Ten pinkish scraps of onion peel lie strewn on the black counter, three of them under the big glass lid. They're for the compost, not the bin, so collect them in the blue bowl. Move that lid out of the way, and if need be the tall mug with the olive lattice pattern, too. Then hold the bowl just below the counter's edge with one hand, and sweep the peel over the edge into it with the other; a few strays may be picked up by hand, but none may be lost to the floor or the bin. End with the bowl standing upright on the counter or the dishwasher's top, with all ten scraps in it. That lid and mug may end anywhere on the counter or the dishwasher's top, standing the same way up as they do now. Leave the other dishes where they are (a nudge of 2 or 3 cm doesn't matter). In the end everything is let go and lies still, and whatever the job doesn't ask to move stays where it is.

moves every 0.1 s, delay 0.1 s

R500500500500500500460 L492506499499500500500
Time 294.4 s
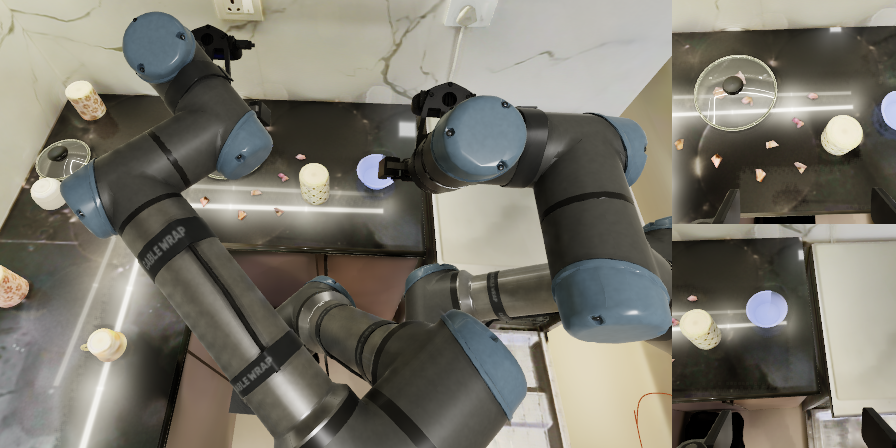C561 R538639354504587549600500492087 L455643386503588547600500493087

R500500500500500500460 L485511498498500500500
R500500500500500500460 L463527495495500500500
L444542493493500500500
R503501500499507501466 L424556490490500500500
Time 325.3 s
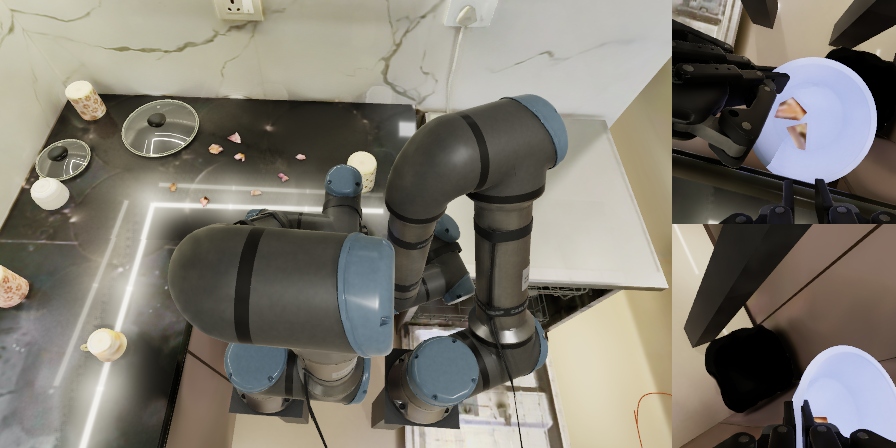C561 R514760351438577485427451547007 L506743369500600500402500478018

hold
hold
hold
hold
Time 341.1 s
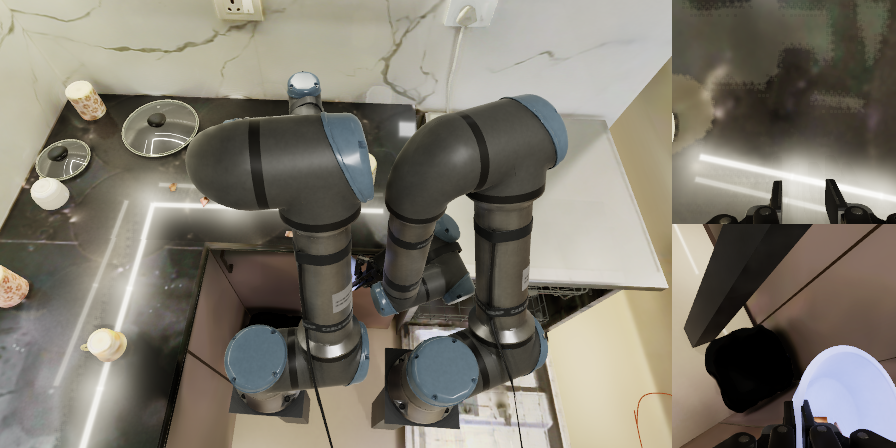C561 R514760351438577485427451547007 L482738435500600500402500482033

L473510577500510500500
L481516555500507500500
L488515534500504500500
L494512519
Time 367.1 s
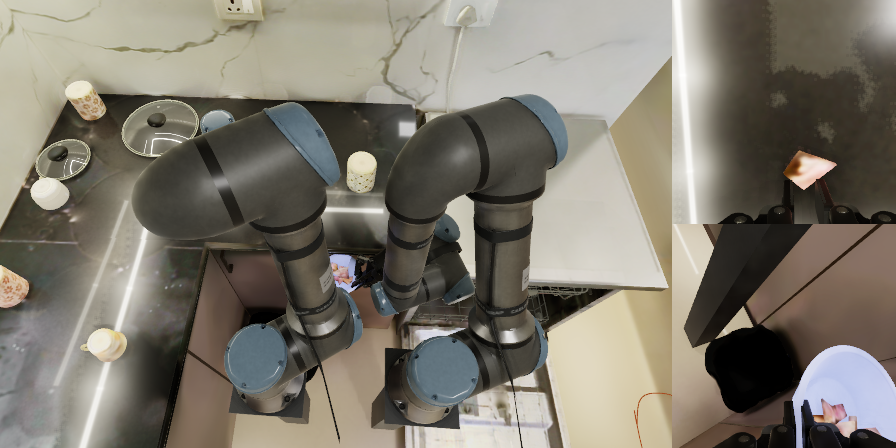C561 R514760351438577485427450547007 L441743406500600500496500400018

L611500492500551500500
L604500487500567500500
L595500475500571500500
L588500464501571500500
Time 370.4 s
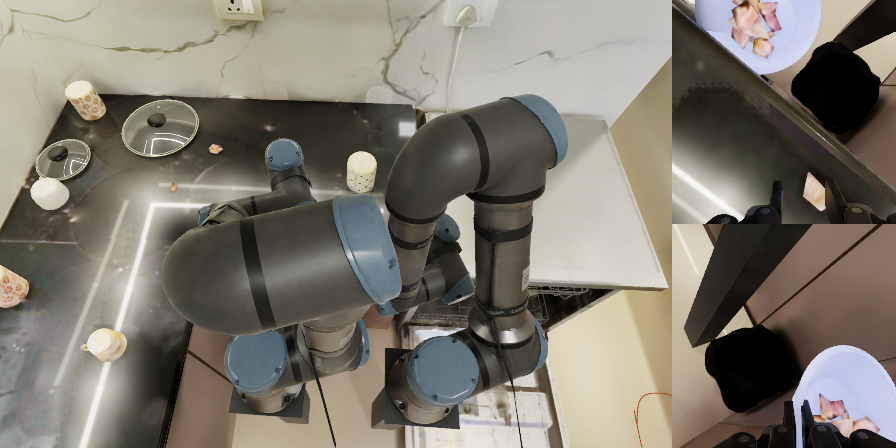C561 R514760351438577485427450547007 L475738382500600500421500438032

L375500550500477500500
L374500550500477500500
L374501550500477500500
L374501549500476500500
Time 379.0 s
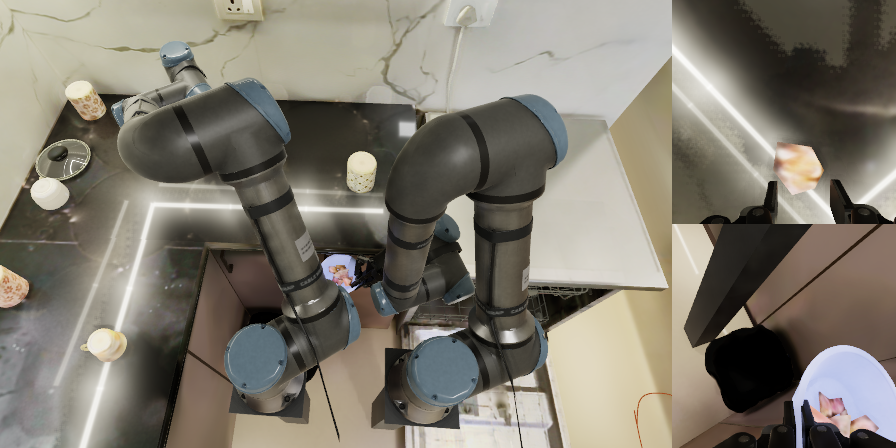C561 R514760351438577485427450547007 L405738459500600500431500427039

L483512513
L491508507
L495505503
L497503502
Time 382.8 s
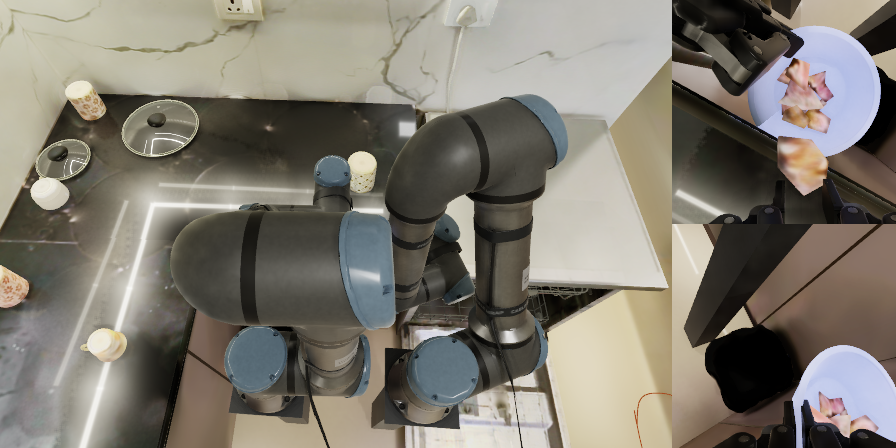C561 R514760351438577485427450547007 L500743375500600500412500453029

L508500484
L504500491
L502500495
L501500498
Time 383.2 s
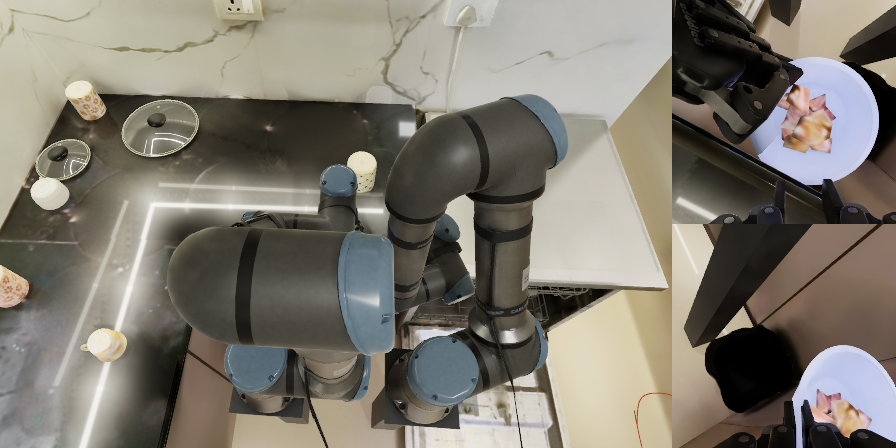C561 R514760351438577485427450547007 L503743369500600500411500454029

hold
hold
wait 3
L494495502500499500511
L487491505500498500511
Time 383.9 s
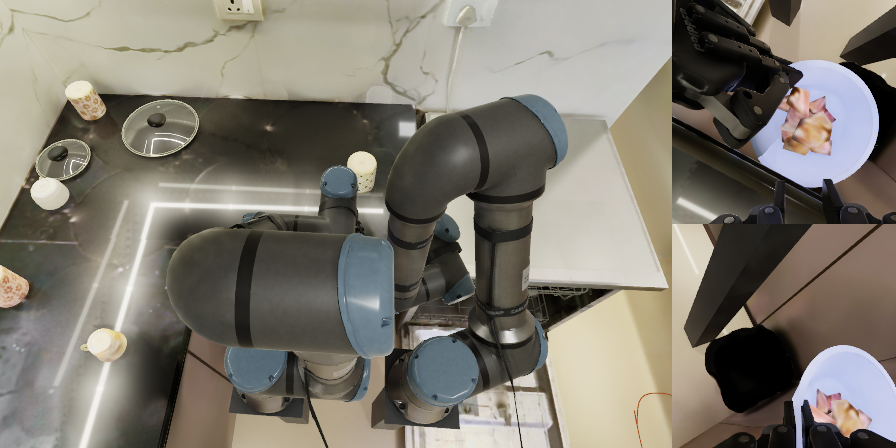C561 R514760351438577485427450547007 L503743369500600500411500454029

R506500495500496500493 L467484513500484500511
R512500490500492500493 L450479521500471500511
R520491485500486500493 L434481527500451500500
R527483482500482500493 L424485531500435500500
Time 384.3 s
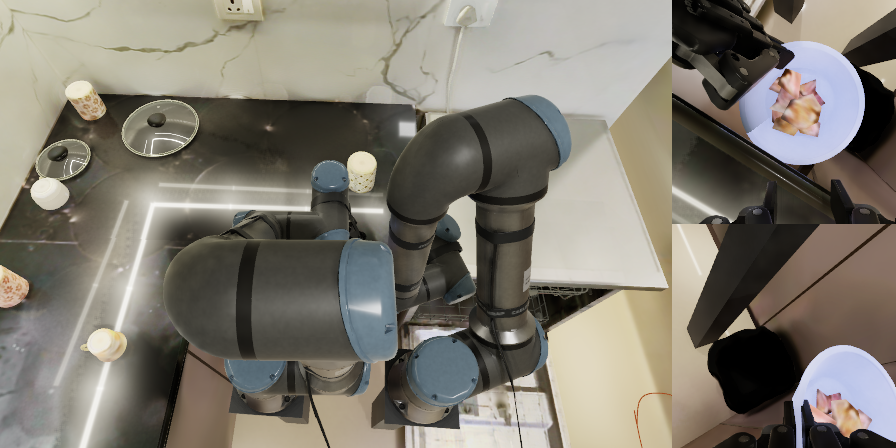C561 R515760349439577483426451545007 L497740371500600500417500444040

R529461486500482500493 L425490530500430500500
R529443491500483501493 L428494529500429500500
R527429501500486501493 L442502523500444500500
R524421509500487501493 L455509517500460500500
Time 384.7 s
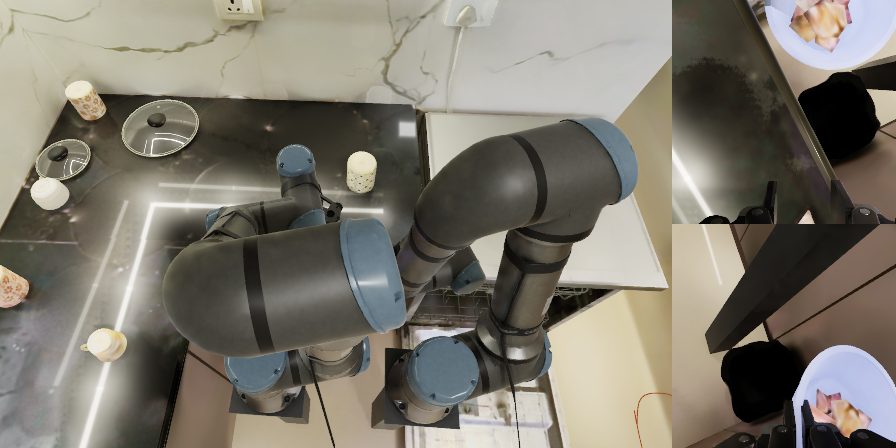C561 R521753346442577475420451534007 L480737379500600500458500409040

R512432531500491500493 L471510511500476500500
R502446550500494500493 L483508507500487500500
R491464569 L491505504500493500500
R483478583500500500493 L495502502500497500500
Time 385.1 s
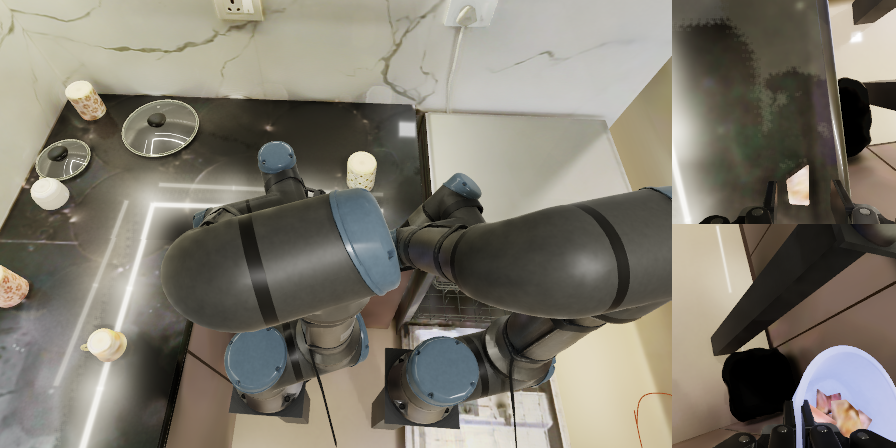C561 R525737353444577470417450527007 L472739382500600500483500402040

R478488591 L497501501
R476494595 L498500501
R478503583
R480511570500502500493
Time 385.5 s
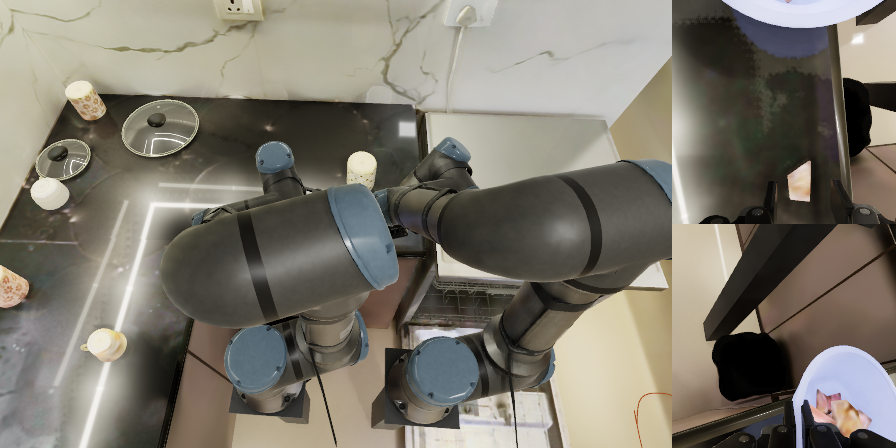C561 R521732371444577470417450527007 L471740382500600500485500401040

R486517548
R491520530
R495516516
R497512508
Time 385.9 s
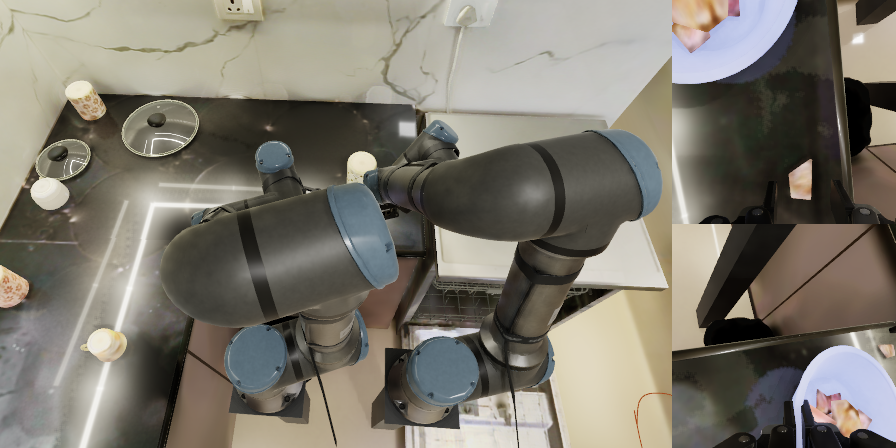C561 R517735386444577470418451528007 L470740382500600500485500401040

R498507504
R499504502
R499502501
hold
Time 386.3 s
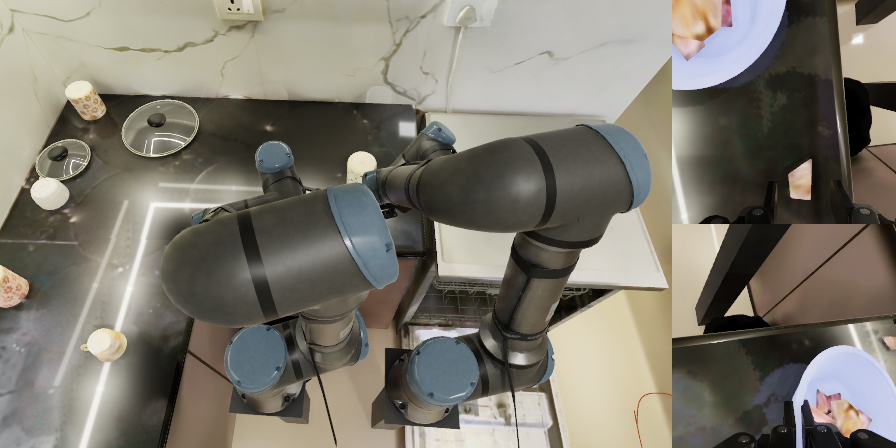C561 R517738388443577471418450528007 L470740382500600500485500401040

hold
hold
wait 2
R500499500500500500523 L500501500
R500499500500500500522 L500502500
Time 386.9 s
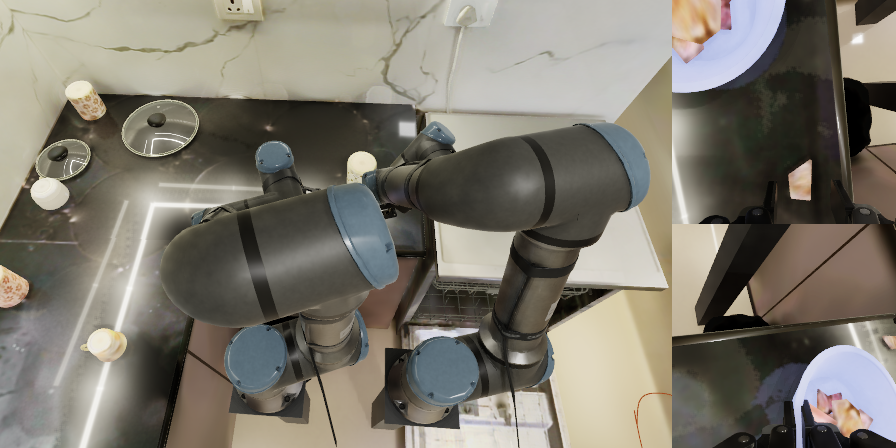C561 R516738388443577471418450528007 L471740382500600500485500401040

R505493502500500500523 L500504500
R510487505500500500523 L500506500
R525469509500500500515 L500508500
R540453513 L500508500
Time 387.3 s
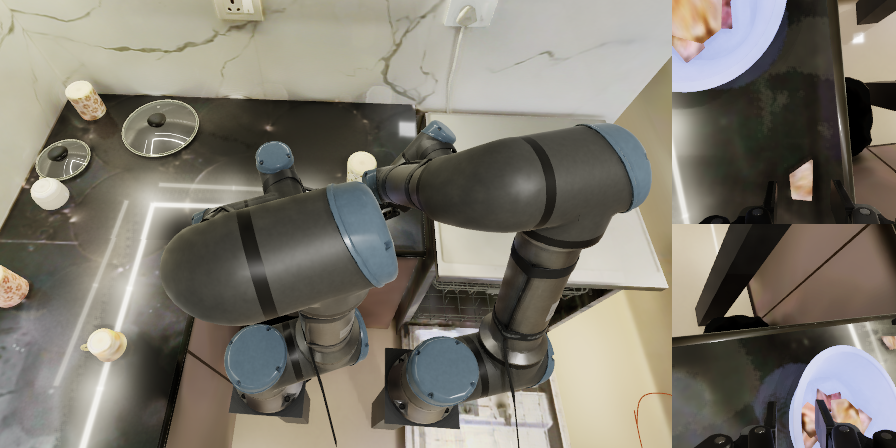C561 R517737389443577470418451528030 L470740382500600501485501401040

R552440514 L501508500
R561432514 L501508499
R555439511 L501507499
R546449508 L500506499
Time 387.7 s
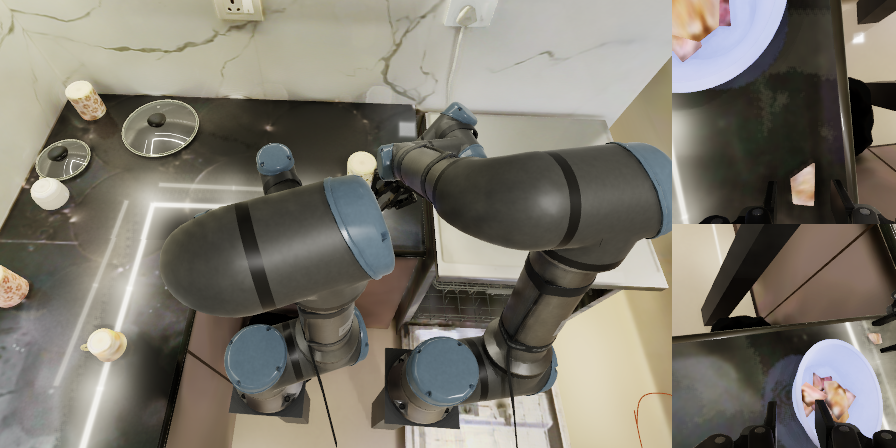C561 R526727392443577470418451529029 L471742382500600501484501401040

R531465505 L500505499
R519479502 L500503499
R511488501 L500502499
R506494500
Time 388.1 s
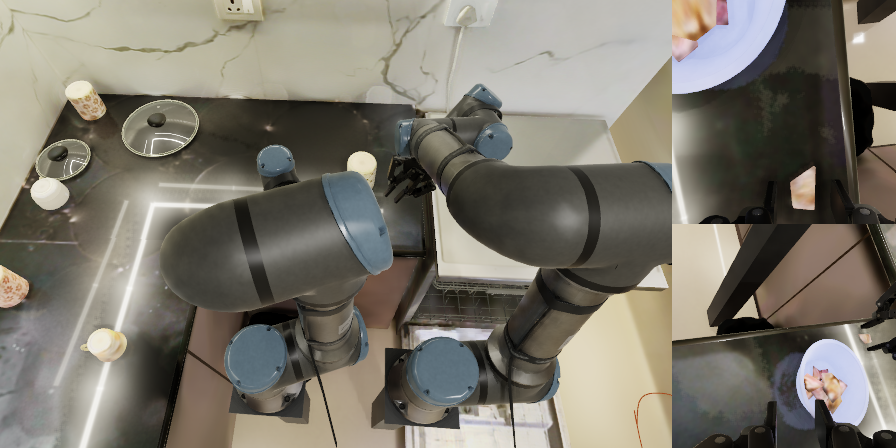C561 R536715393443577470418451529029 L471743382500600501484501401040

R503497500
R502498500
hold
hold
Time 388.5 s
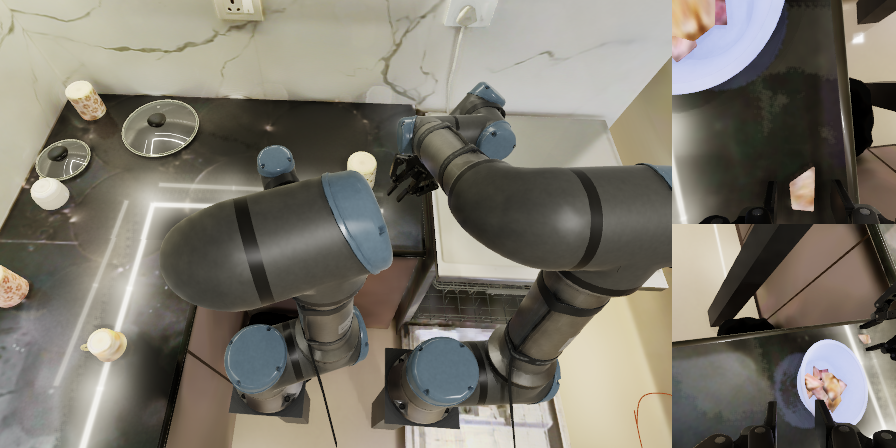C561 R538714393443577470418451529029 L471743382500600500484500401040

hold
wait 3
L500500501500500500460
L500500501500500500460
L500500501500500500460
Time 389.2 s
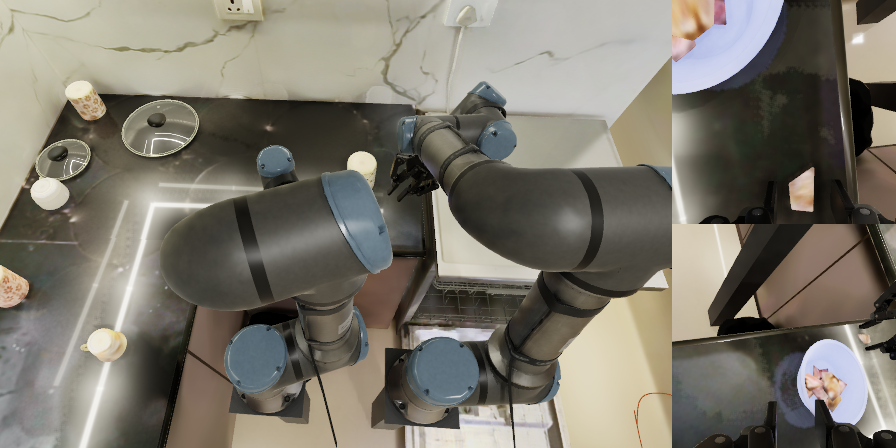C561 R538714393443577471418450528029 L471743382500600500485500401040

hold
L503493502500500501474
L506486503500500501485
L516468505500500501485
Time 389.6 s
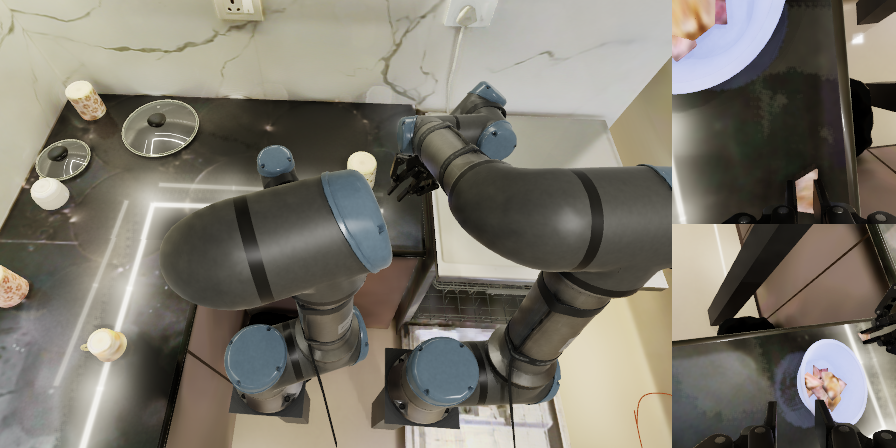C561 R538714394443577471418450528029 L471743382500600500485500401015

L524452508500500500485
L540452513
L555457518
L569470523
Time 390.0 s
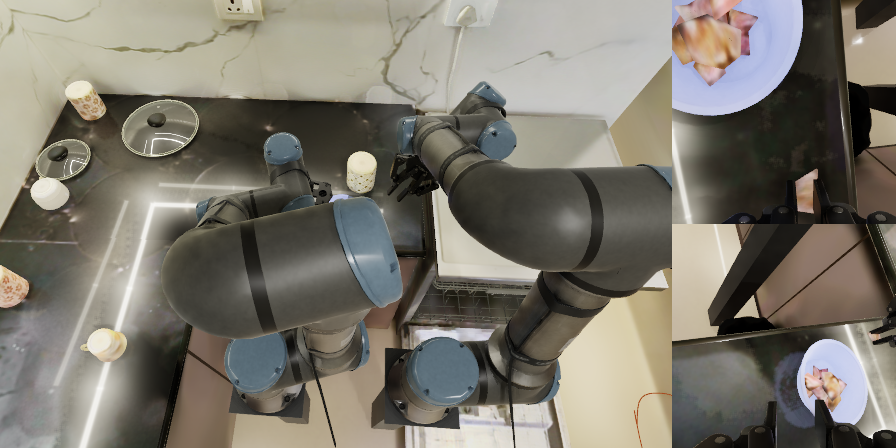C561 R538714394443577471418450528029 L476734384500600500485500401015

L579481526
L571495523
L560507519
L542515512
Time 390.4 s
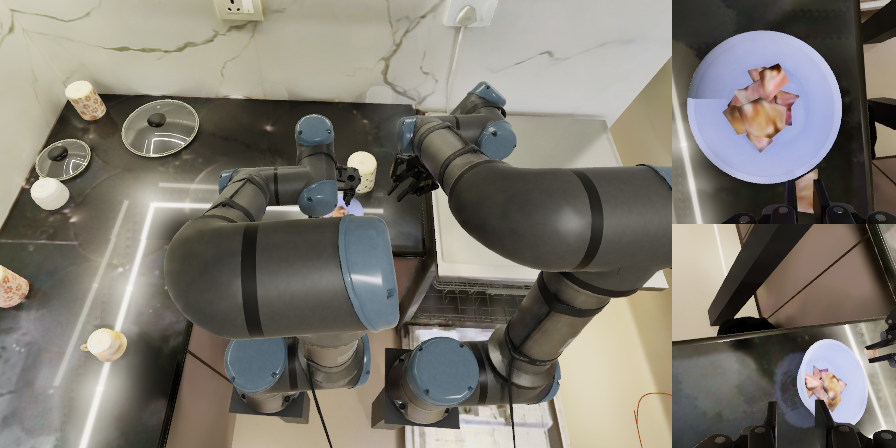C561 R538714393443577471418450528029 L493729390500600500485500401015

L527521508
L515517504
L508512502
L504507501
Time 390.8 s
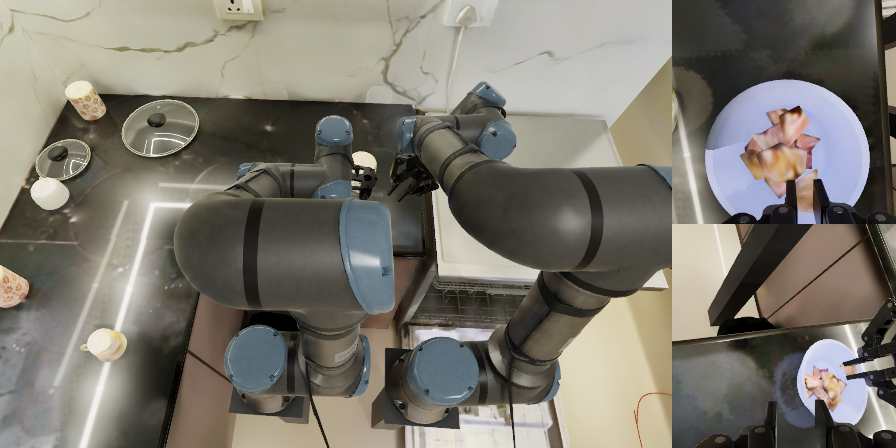C561 R538714393443577471418450528029 L501732392500600500485500401015

L502504500
L501503499
L500502499
hold
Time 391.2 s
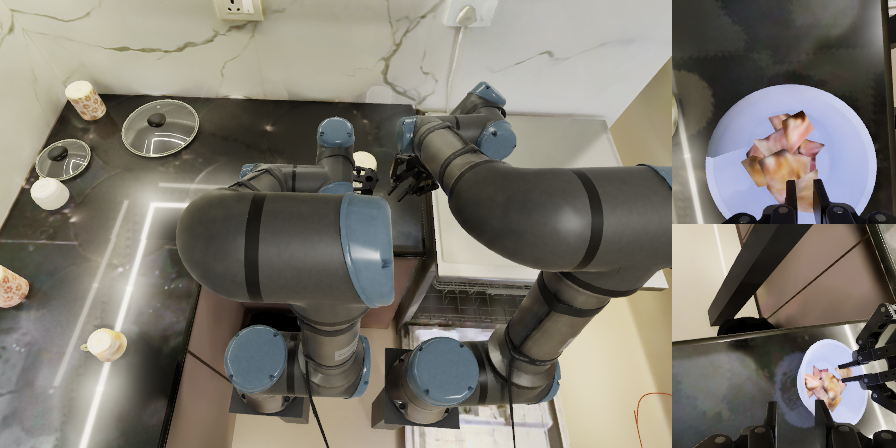C561 R538714393443577471418450528029 L501734393500600500485500401015

hold
hold
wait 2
L500499500500500500518
L500498500500500500518
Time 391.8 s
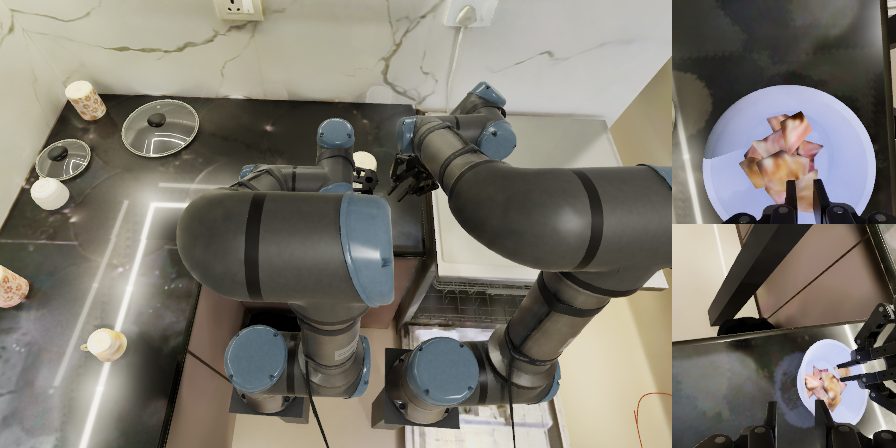C561 R538714393443577471418450528029 L502734393500600500485500401015

L500488500500500500518
L500478501500500500518
L486459505500500500511
L472443510
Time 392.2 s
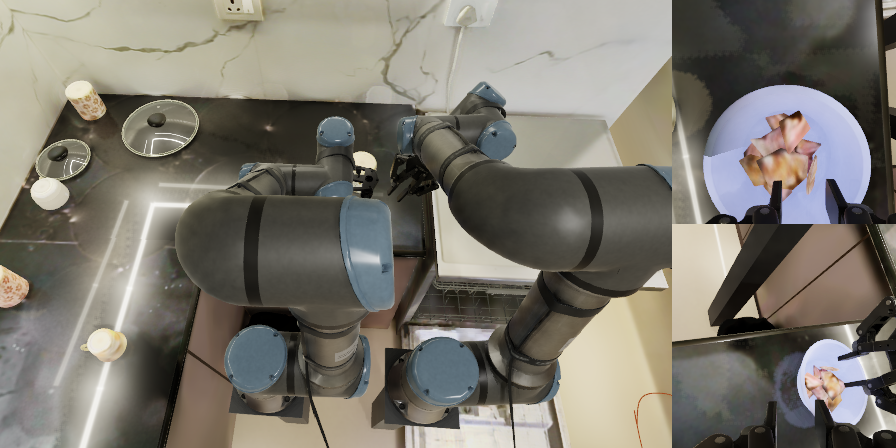C561 R538714393443577471418450528029 L501732392500600500485500401033

L465444511
L462449511
L471464508
L481477506
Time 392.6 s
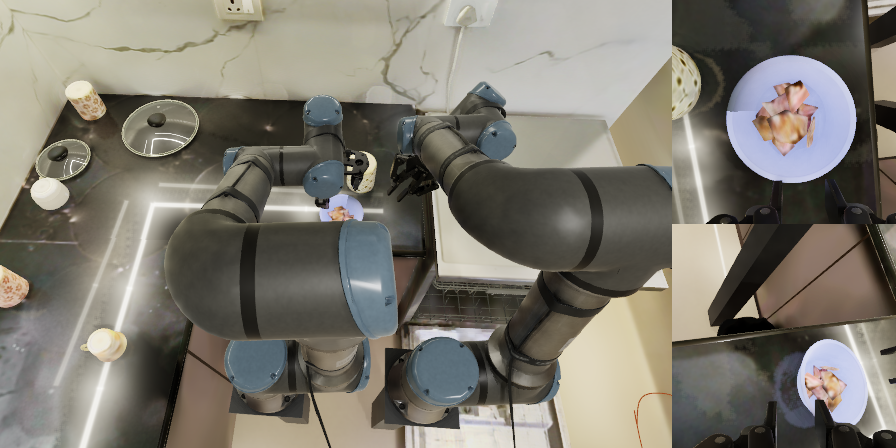C561 R538714393443577471418450528029 L494720395500600499485499401032

L489488504
L495494503
L498497502
L499498501
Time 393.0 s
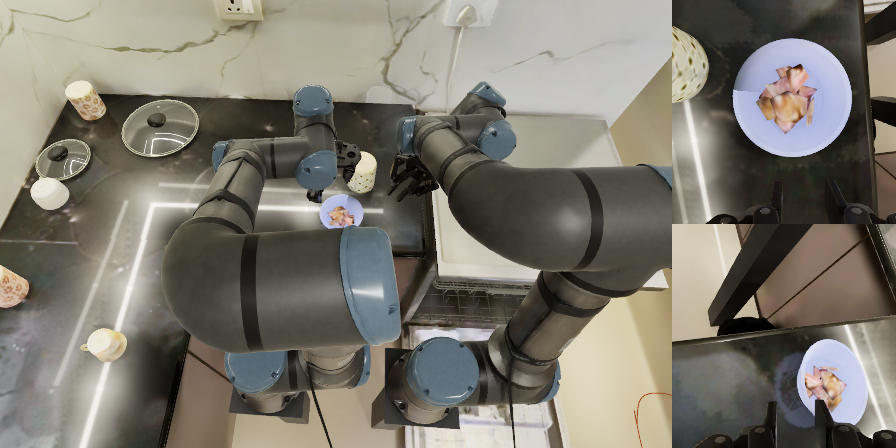C561 R538714393443577471418450528029 L491716395500600499485499401032

hold
hold
hold
hold
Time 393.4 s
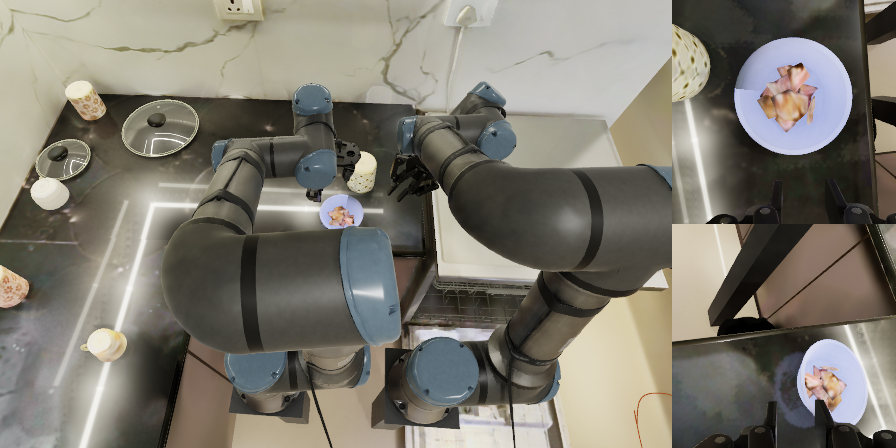C561 R538714393443577471418450528029 L490715396500600500485500401032

hold
hold
hold
hold
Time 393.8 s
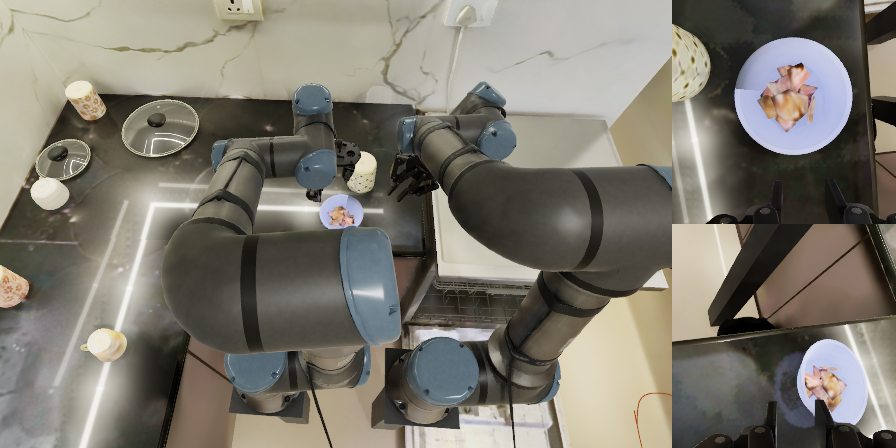C561 R538714393443577471418450528029 L490715396500600500485500401032

hold
hold
hold
hold
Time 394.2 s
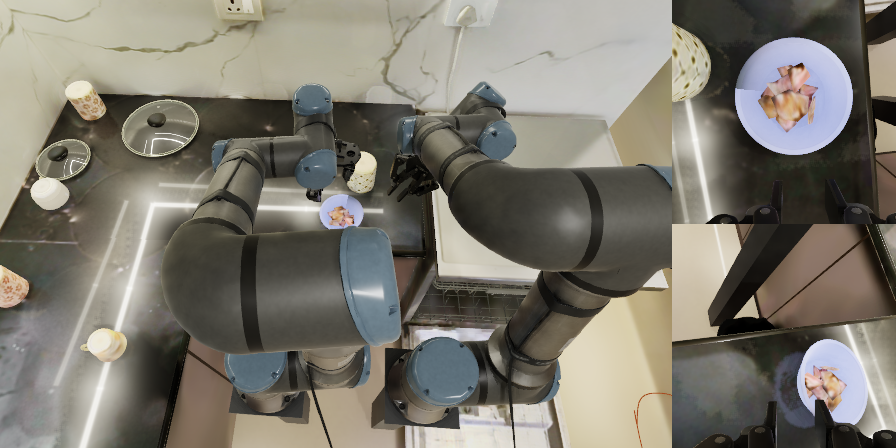C561 R538714393443577471418450528029 L490715396500600500485500401032

hold
hold
hold
hold
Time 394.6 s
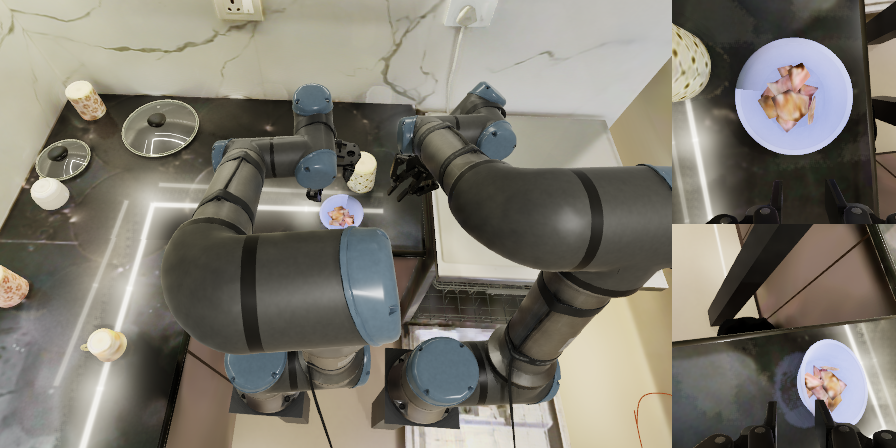C561 R538714393443577471418450528029 L490715396500600500485500401032

done
